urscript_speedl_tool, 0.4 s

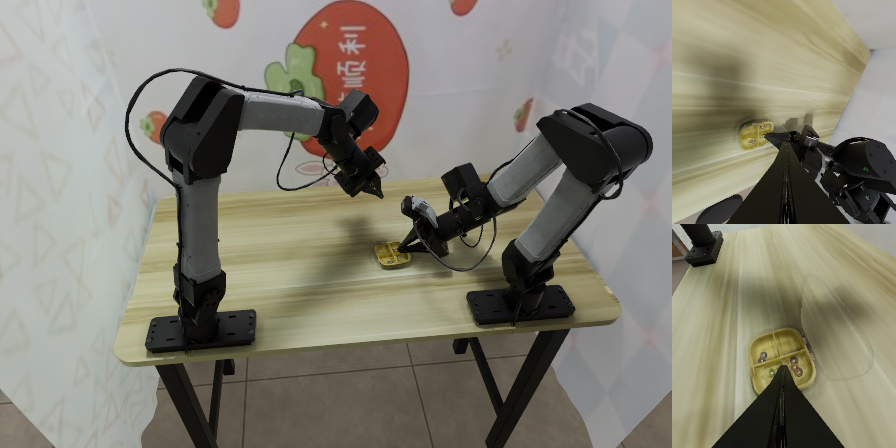R 148 697 716, -80 60 2, 7 6 100, 0. L 89 593 779, 53 84 12, 77 -54 34, 0. Camera 724, 0 66 75, 100 0 0

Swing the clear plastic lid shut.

speedl(in_tool([0.018, 0.004, -0.009, -0.02, 0.05, -0.05]), a=5) # right
rq_move(255) # right
speedl(in_tool([0.039, -0.049, 0.089, 0.01, -0.05, 0.02]), a=5) # left
rq_move(255) # left
